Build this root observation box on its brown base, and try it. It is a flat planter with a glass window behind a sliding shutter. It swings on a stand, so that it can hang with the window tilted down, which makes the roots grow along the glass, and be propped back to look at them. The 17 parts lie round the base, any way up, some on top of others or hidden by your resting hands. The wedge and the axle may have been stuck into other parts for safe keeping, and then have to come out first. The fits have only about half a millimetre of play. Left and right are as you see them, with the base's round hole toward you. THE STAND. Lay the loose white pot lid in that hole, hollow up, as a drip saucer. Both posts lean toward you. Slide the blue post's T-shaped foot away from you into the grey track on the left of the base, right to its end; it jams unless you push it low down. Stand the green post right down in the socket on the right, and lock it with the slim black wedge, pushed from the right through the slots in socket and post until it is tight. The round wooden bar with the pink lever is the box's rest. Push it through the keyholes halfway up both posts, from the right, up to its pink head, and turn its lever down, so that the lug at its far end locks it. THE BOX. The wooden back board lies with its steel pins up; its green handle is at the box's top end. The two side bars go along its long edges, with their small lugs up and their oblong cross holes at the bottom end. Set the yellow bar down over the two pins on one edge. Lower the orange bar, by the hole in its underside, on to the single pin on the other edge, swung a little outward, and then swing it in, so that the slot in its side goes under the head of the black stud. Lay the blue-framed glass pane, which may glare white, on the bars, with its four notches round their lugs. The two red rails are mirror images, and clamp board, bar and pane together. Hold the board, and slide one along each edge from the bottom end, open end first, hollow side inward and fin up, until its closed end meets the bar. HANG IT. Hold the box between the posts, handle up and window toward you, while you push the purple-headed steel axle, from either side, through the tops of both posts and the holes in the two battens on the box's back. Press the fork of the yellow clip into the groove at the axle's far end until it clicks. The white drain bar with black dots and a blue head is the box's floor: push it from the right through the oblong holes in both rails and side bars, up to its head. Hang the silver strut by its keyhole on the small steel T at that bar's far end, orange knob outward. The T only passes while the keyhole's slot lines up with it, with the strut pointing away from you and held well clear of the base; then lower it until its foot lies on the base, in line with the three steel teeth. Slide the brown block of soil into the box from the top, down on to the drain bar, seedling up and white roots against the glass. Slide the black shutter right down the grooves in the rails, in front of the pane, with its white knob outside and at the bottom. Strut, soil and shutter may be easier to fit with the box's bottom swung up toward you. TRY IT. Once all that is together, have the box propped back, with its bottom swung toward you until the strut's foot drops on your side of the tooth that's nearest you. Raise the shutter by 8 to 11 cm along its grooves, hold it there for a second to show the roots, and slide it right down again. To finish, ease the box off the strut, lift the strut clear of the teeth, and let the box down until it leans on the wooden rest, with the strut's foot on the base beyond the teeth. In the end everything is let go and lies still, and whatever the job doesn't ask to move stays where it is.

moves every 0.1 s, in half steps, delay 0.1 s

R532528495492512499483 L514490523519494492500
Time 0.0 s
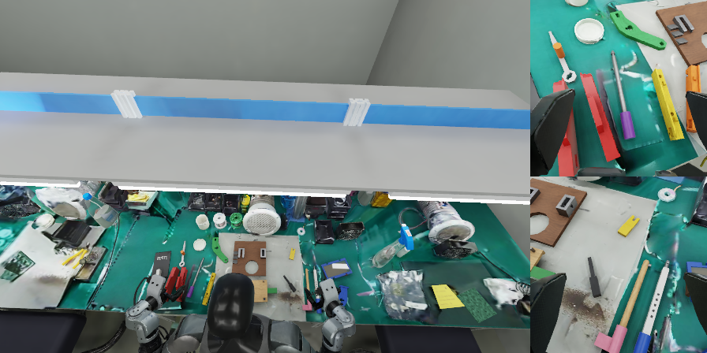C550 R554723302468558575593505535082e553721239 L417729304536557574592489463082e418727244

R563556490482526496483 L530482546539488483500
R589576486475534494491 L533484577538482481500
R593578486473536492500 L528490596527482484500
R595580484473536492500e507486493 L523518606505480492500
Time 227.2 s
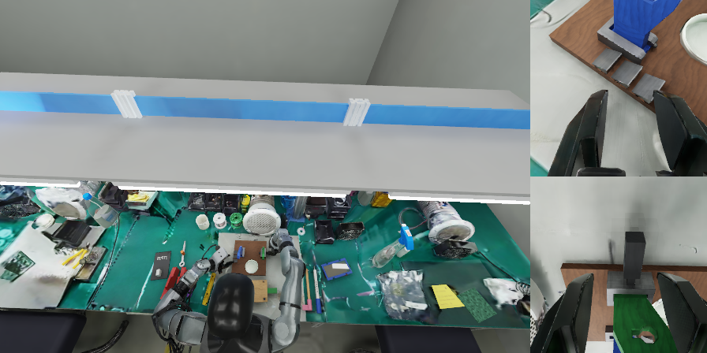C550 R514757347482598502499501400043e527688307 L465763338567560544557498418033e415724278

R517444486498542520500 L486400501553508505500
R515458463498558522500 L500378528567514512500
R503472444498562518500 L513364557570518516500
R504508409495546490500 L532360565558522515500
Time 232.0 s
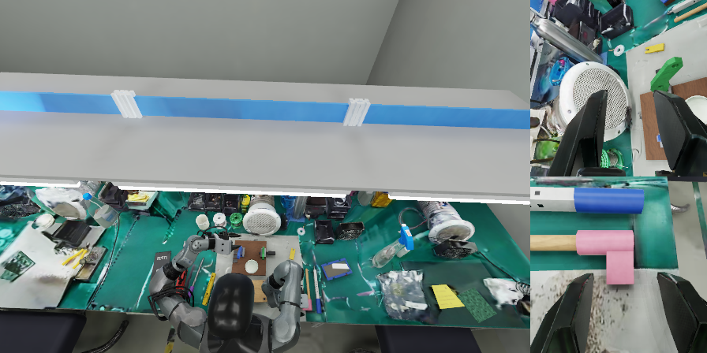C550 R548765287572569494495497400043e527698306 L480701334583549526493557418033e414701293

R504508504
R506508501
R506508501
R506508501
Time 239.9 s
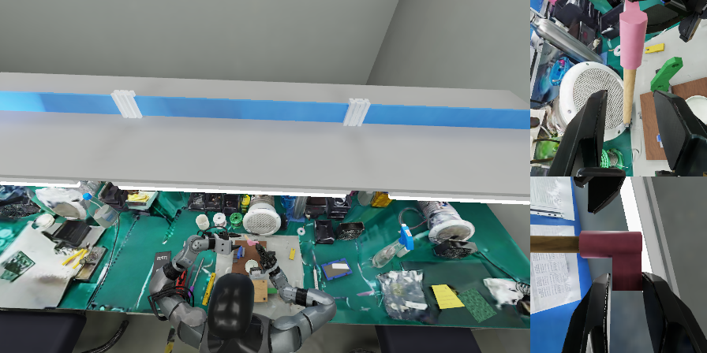C550 R496698332445445563520418446020e557709282 L481702334583549526493557418033e414701293

R504480498508500501490 L513518511
R504480498508500503490 L509512511498498502500
R504480498508502503490 L509512511
R504480498506502503490 L509512511498498502500
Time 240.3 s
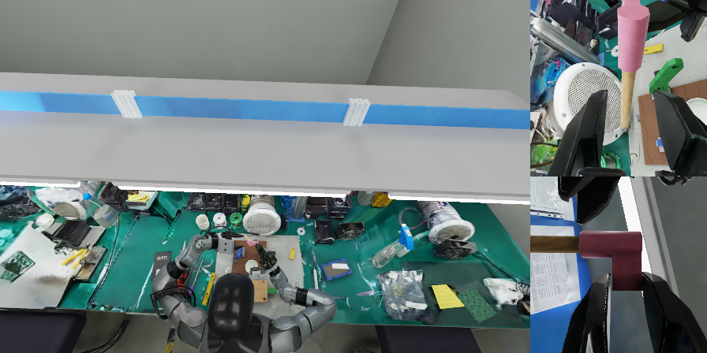C550 R496698332445445562520419446020e557709282 L483704335583550525492556417033e416702295

R504480498506502503490 L511514509
R502480498506500503490 L509512509
R504482498506500501490 L507510507498500500500
R504482498506500501490 L507508507
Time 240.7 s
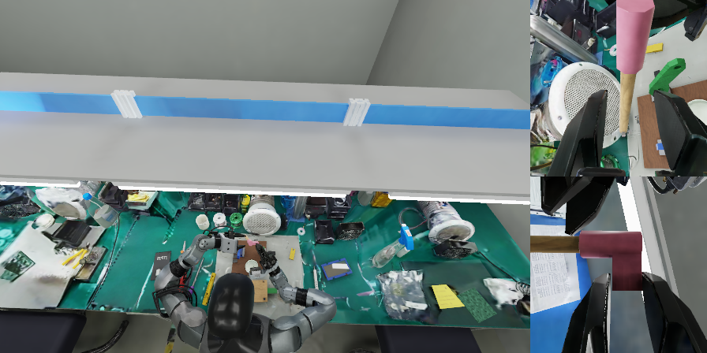C550 R496698332445445562520419446020e557709282 L485706337583551525492554416033e417703296

R504482500508502501490 L509506507
R504482500506502503490 L508506505
R504482500506502503490 L508504505
R504480498506500503490 L506504505
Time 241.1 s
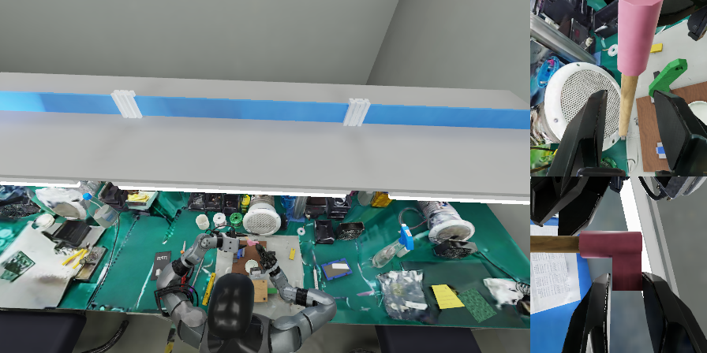C550 R496698332445445562520419446020e557709282 L486708337583551524491553416033e418704297

R504480498506500503490 L506502503
R504482498506500503490 L506502503
R504480500508502503490 L506502503
R504480500508502503490 L506502505
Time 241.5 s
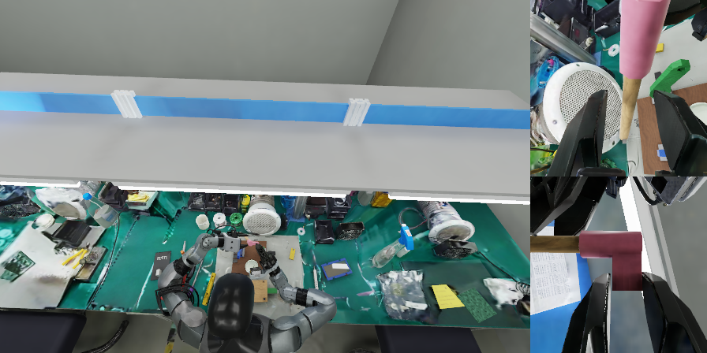C550 R496698332445445562520419446020e557709282 L487709338583551524492553416033e419704298

R504482500506502501490 L506502505
R504480500506502501490 L506502503
R504480498506502501490 L506502503
R504480498508502503490 L506502503
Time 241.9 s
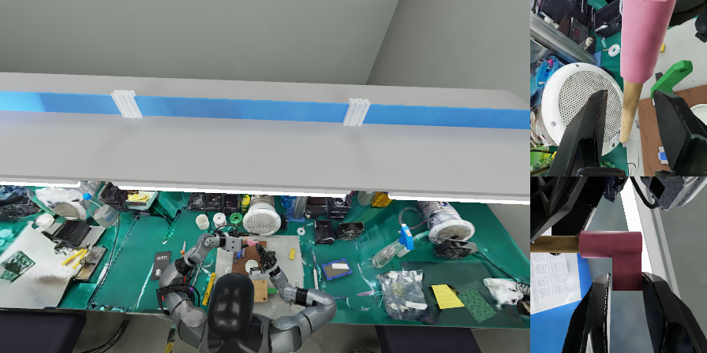C550 R496698332445445563520418446020e557709282 L488709339583551524492553416033e420704299

R504480498508500503490 L506502503
R504480498508500503490 L505502506
R504482498508500501490 L504500504
R506480499508502501490
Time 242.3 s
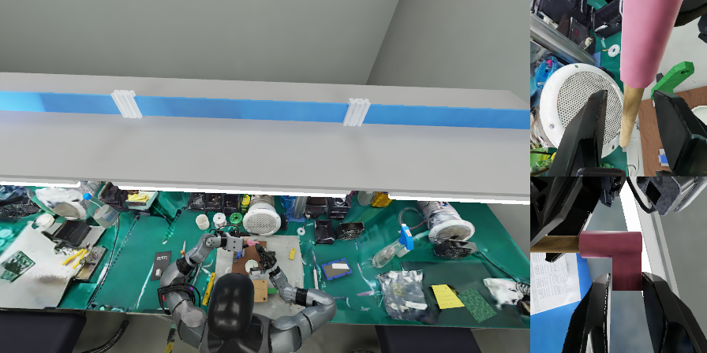C550 R496698332445445562520419446020e557709282 L489710339583551524492553416033e420705299

R504480500506502501490
R504480498506502503490
R504480498508502503490
R504480498508502503490
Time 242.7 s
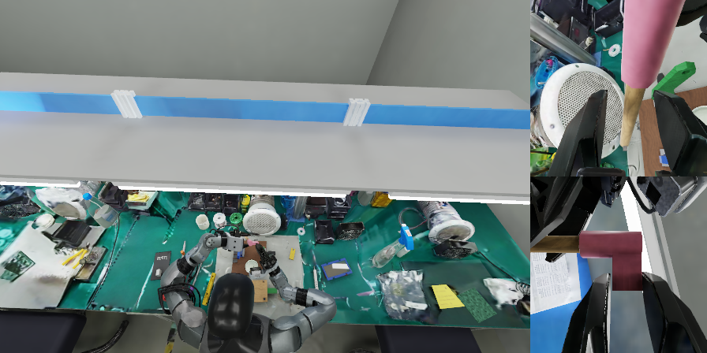C550 R496698332445445563520418446020e557709282 L489710339583551525492553416033e421705299

R504480498508500503490
R504482498508500501490
R504482498506500501490
R504482500506502501490
